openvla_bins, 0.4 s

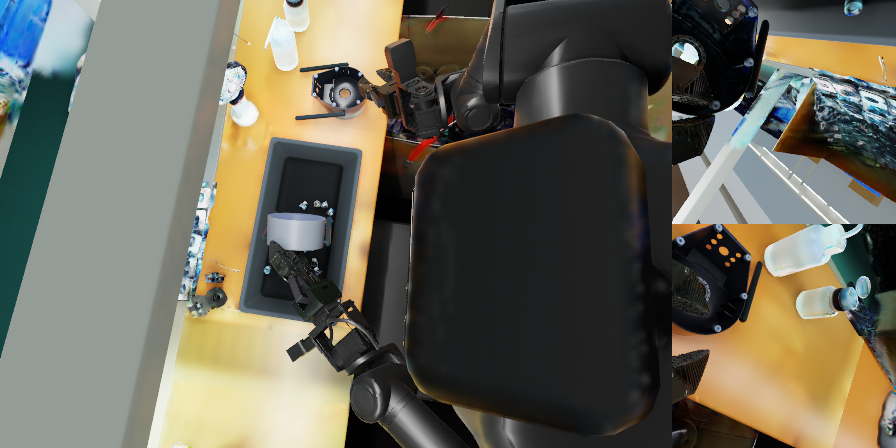R 85 -348 988, -35 -55 76, 89 -44 9, 34. L -120 40 839, -60 -74 29, -52 9 -85, 8. Camera 1014, 0 -19 -98

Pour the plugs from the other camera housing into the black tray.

128 128 128 128 128 128 95 128 129 128 135 129 126 0
